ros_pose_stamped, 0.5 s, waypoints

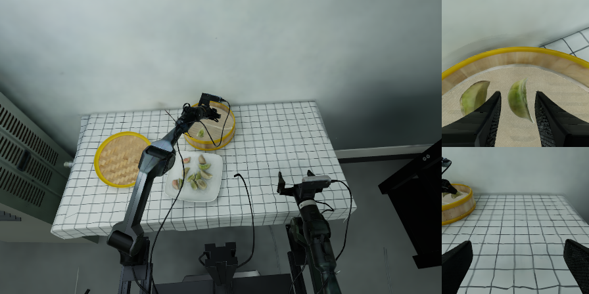R 179 -295 158, 96 -2 -27, -2 -100 1, 99. L 597 -8 65, 64 -34 -69, -45 -89 1, 35. Camera -176 -9 916, 55 -3 -83, -8 -100 -2
right_pose: {position: {x: 0.1792, y: -0.2945, z: 0.1579}, orientation: {x: 0.797, y: -0.004, z: 0.604, w: 0.012}}
right_gripper: {position: 0.0994}
left_pose: {position: {x: 0.5968, y: -0.0078, z: 0.0651}, orientation: {x: 0.894, y: -0.212, z: 0.383, w: 0.098}}
left_gripper: {position: 0.0346}

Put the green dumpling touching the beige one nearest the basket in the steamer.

right_pose: {position: {x: 0.1792, y: -0.2945, z: 0.1580}, orientation: {x: 0.797, y: -0.004, z: 0.604, w: 0.012}}
left_pose: {position: {x: 0.5535, y: 0.0006, z: 0.1111}, orientation: {x: 0.884, y: -0.335, z: 0.317, w: 0.077}}
left_gripper: {position: 0.0340}
